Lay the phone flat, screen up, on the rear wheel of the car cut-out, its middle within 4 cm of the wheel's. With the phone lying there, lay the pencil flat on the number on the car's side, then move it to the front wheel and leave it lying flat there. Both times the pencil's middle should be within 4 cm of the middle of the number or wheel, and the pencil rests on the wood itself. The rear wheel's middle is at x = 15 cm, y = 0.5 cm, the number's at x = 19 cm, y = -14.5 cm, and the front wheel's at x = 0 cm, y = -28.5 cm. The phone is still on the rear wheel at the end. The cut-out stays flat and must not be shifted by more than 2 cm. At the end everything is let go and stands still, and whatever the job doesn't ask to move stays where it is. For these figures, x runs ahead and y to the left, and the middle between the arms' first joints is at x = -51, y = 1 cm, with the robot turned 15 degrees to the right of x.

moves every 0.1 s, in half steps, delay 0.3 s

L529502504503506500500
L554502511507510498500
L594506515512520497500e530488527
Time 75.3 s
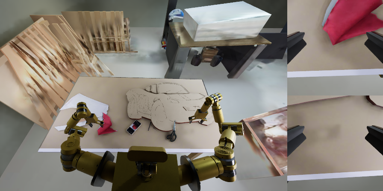C552 R624789381503600498600497495092e656736344 L385788371501600500600499497092e348742346

L620508520515526496500e542484534
L622508521515528496500
L627508520515526496500
L630508517515526496500
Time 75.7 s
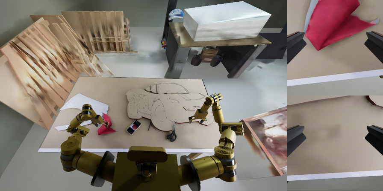C552 R624789381503600498600497495092e656736344 L403791373504600506598497483092e355742350

L631508518515528496500
L630508520514528495500
L628508519514528495500
L627508518515526496500
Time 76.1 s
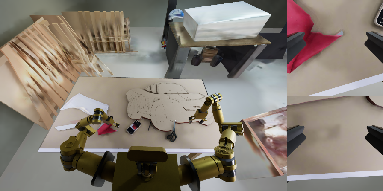C552 R624789381503600498600497495092e656736344 L430793376510598515593496463092e371743355

L628510519515526496500
L621528518514524495500
L612544517512522497500
L558552509507512500500e530530480
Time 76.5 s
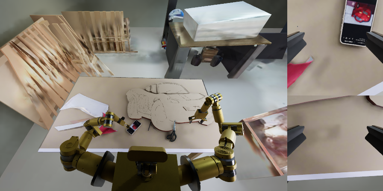C552 R624789381503600498600497495092e656736344 L457796380518596522583497444092e385744357

L513550502e505534476
L497530500
L495508504
L495496506
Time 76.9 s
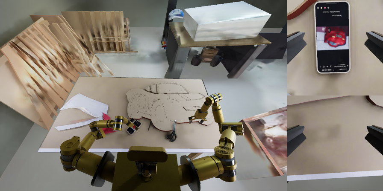C552 R624789381503600498600497495092e656736344 L473805382523594526576499436092e393747356

L495496506
L496496509
L498498506
hold
hold
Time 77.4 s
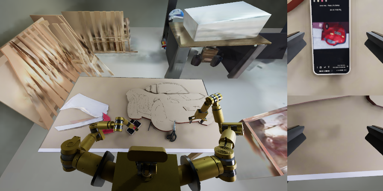C552 R624789381503600498600497495092e656736344 L472807381522594525577499436092e393749354

hold
L499514512
L498530519500496500500
L496536512
L498536503
L498528499
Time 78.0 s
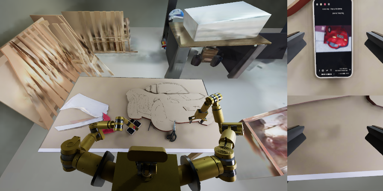C552 R624789381503600498600497495092e656736344 L473809385522594527578500437092e392750354

L498522499
L498512499
L498504499
hold
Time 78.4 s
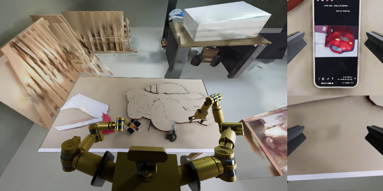C552 R624789381503600498600497495092e656736344 L473814385522594527578500438092e391752352

hold
L500504497500500500494
L500506493500500500494
L499504494500500500479
L500500497500502500483
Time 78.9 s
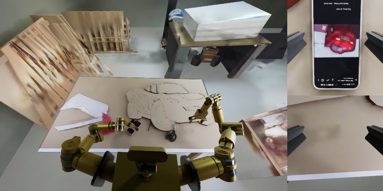C552 R624789381503600498600497495092e656736344 L472815385521594527578500438091e391752352

L500500500500500500489
L500500500500500500491
L501500498500500500491
L500500500500500500491
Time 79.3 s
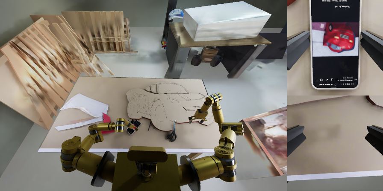C552 R624789381503600498600497495092e656736344 L472816385521594527578500437079e391752352

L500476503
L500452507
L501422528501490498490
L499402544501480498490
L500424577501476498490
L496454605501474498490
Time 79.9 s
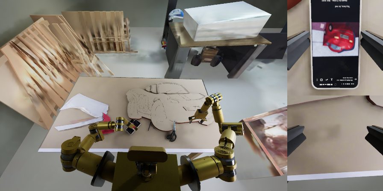C552 R624789381503600498600497495092e656736344 L471808386520594526580500440079e393748355

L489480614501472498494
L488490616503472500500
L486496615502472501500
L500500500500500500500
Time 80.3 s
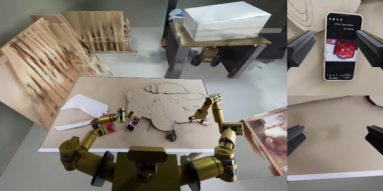C552 R624789381503600498600497495092e656736344 L469798405515594530590499456067e398740360

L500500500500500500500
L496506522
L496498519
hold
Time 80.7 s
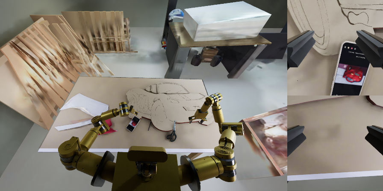C552 R624789381503600498600497495092e656736344 L468798414512594531593500464068e400735362

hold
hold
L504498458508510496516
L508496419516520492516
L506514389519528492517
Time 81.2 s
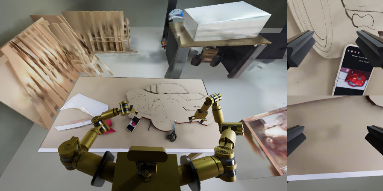C552 R624789381503600498600497495092e656736344 L467798418511594532594500466068e398737361

L504526378520530490508
L499536404512520494505
L497538438504510498500
L499522472
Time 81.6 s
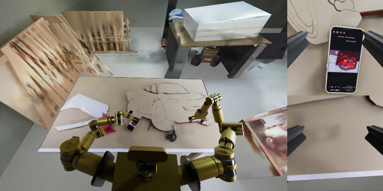C552 R624789381503600498600497495092e656736344 L471797398526587543586500449088e391746356

L497510490e500516487
Le503510492
hold
hold
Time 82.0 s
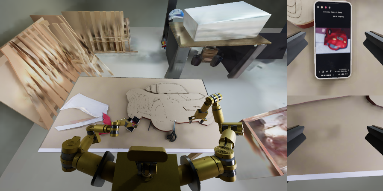C552 R624789381503600498600497495092e656736344 L470802390528586543584500446089e386754350

hold
L498520503504498511500
L495538504507496520500
L500542500505498514500
L503536502
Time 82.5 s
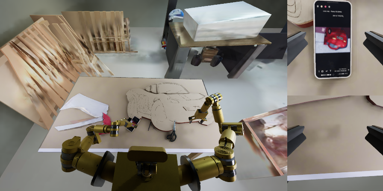C552 R624789381503600498600497495092e656736344 L469803391525586545584503446089e387755349

L498530503
L496524505e494520481
L498512503e499516484
L501506496
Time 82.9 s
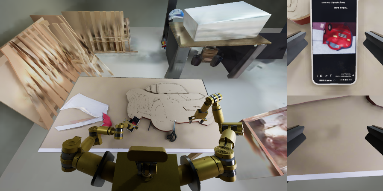C552 R624789381503600498600497495092e656736344 L469811392520586547585509447089e390757348

hold
hold
hold
L500500500500500500481
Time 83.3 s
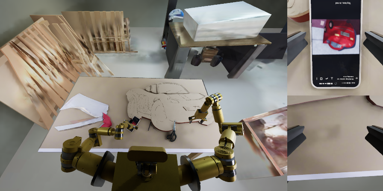C552 R624789381503600498600497495092e656736344 L469812392519586547585509447089e390758346

L500500500500500500481
L500500500500500500485
L500500500500500500491
L500500500500500500491
L500500500500500500491
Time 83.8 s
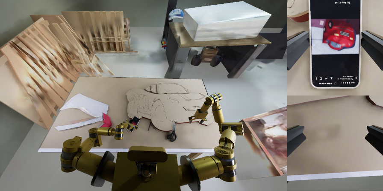C552 R624789381503600498600497495092e656736344 L469812392519586547585509447079e390758347

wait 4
L499476504
L498452509
L501430538497490498490
L499420564492480497490
L499442594491474496490
L499472612488472496490
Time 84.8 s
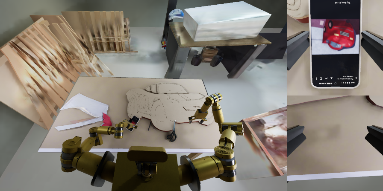C552 R624789381503600498600497495092e656736344 L468806394517588544586508450079e393754350

L492488617487472498490
L492490617490472497490
L491494616488470499490
L492496614488470499490
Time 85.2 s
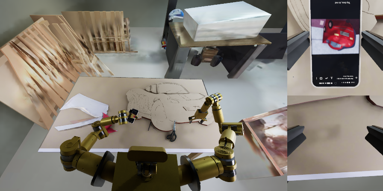C552 R624789381503600498600497495092e656736344 L467799415511591539594503467079e401742358

L496510589494482498490
L498526563498494499490
L497530530
L498526506
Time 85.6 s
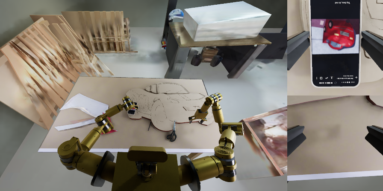C552 R624789381503600498600497495092e656736344 L465800438505594535599500485079e410731362

L501514498
L500506500
hold
hold
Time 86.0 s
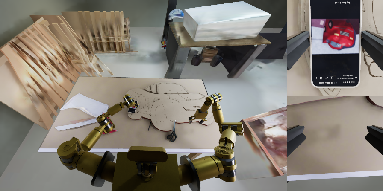C552 R624789381503600498600497495092e656736344 L465806441506594534599500485079e413729362

hold
hold
L500504500
L500510500
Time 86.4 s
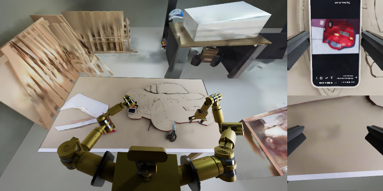C552 R624789381503600498600497495092e656736344 L465806441506594533599500485079e413729362

L500510500
L500508500
L500506500
L500504500
L498502499500500500514
L500500500500500500512
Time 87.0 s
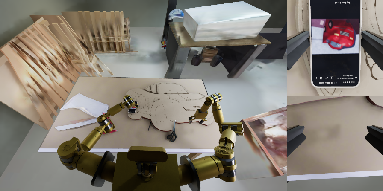C552 R624789381503600498600497495092e656736344 L465807441506594534599500485079e413730362

L500500500500500500510
hold
hold
hold
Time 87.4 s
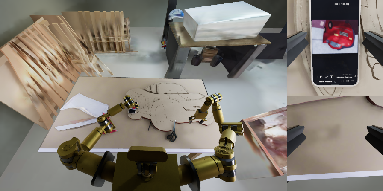C552 R624789381503600498600497495092e656736344 L465808441505594533599500485089e414730362

L500472500
L501442498
L526418475507502498500
L547410450512506497500
L568446426515512496500
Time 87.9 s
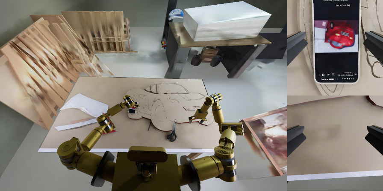C552 R624789381503600498600497495092e656736344 L465803440505594533599501485089e413729362

L580484410516510495500
L585506396515512496486
L586510395515512496486
L588510396515512496475
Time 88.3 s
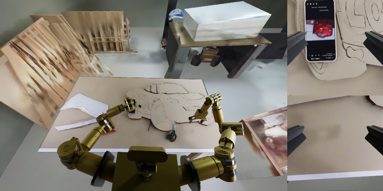C552 R624789381503600498600497495092e656736344 L477790427509590543598499481089e414732361

L589510394514512498486
L589508394515512496478
L589508392515512496486e549514464
L582528397512512497491e545512464
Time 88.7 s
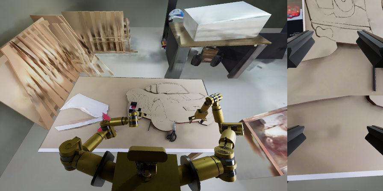C552 R624789381503600498600497495092e656736344 L497791404515583554596499473059e422741352

L577542410514512498500
L544552445507506500500
L514554475
L498532496
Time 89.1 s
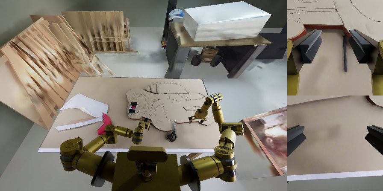C552 R624789381503600498600497495092e656736344 L511795387521577560595500467047e429745346

L497512498e495496506
Le498492509
L499498504
hold
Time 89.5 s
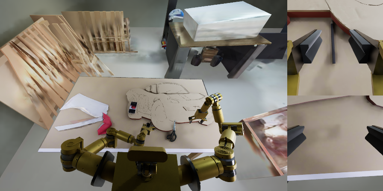C552 R624789381503600498600497495092e656736344 L513803383521577560594500467047e431748342

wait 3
L498514509500496500493
L497530518501490498493
L498536513500492500494
L498534503
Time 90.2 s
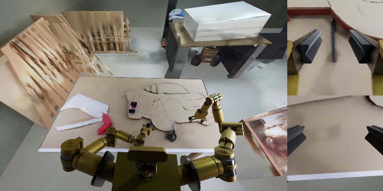C552 R624789381503600498600497495092e656736344 L513803384521577560595500467046e431748342

L500526500e494496508
L498520499e493494510
L496508505
hold
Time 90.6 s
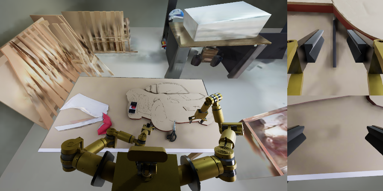C552 R624789381503600498600497495092e656736344 L513810385519577561596500471040e431749341

hold
hold
hold
L500500500500500500494
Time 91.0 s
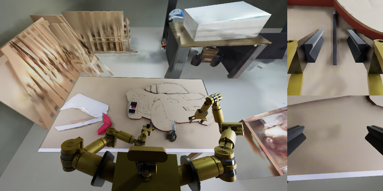C552 R624789381503600498600497495092e656736344 L513811386519577561596500471040e430748342

L499500502500500500494
L499500502500500500468
L500500500500500500472
L500500500500502500483
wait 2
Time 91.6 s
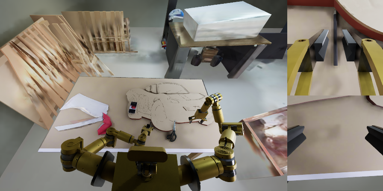C552 R624789381503600498600497495092e656736344 L513812386518577561596500471005e430748342

hold
L501500498500500500508
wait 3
L497478498
L495456494
L495422494
L491396496501502498500
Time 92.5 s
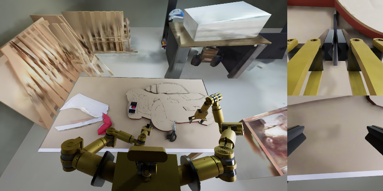C552 R624789381503600498600497495092e656736344 L512810386518577561596500471006e430747343

L488418549501508498500e473450552
L486452599500512497500e442450567
L470476633503510500500
L468494636503510500500
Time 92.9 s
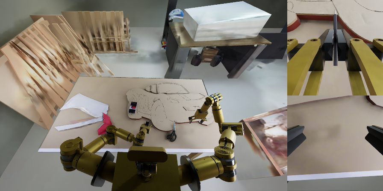C552 R624789381503600498600497495092e656736344 L511794387521577560594500467006e428742348

L468502636500508500500
L466500635500508500500
L469498634500508500500
L466500635500508500500
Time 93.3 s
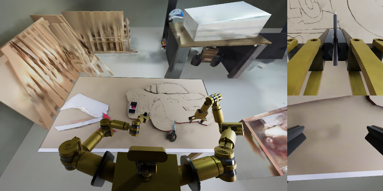C552 R624789381503600498600497495092e656736344 L506793417528577557590500456006e415734359

L469500634501510498500
L470500633501508498500
L474522605500504500500
L482542577
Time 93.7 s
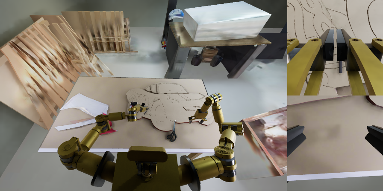C552 R624789381503600498600497495092e656736344 L503793440533577555586500448004e410729363

L492542537
L500534507
L502520497
L500508497
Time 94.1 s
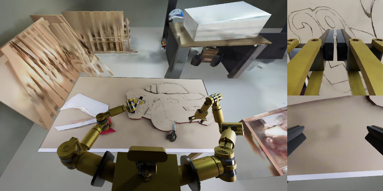C552 R624789381503600498600497495092e656736344 L498798458534576555585500447004e412727363

hold
hold
L504478485
L507454470
